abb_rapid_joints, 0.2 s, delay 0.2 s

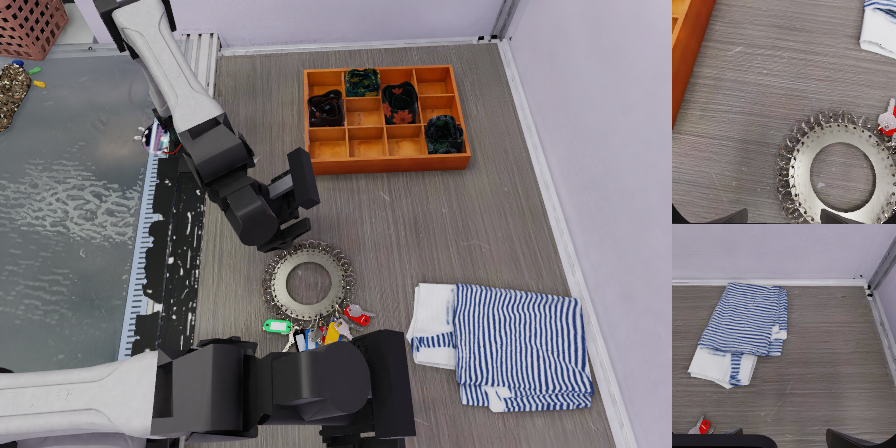R joints 0 72 72 -41 1 1, 339 -306 226, 75 -2 -66, -2 -100 0, 73. L joints -62 104 82 -56 -32 -66, 220 6 91, 55 8 -83, 14 -99 -1, 62. Camera 291 -361 832, 3 45 -89, 100 -7 0
T_ROB_R: MoveAbsJ [0.5,72.5,72.3,-41.4,1.0,1.0], vmax, fine, tool0;
T_ROB_R: g_MoveTo 73.4;
T_ROB_L: MoveAbsJ [-62.1,104.0,82.0,-55.6,-31.6,-66.3], vmax, fine, tool0;
T_ROB_L: g_MoveTo 62.1;

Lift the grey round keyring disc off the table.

T_ROB_L: MoveAbsJ [-62.8,107.2,81.9,-53.9,-32.6,-67.5], vmax, fine, tool0;
T_ROB_L: g_MoveTo 62.0;
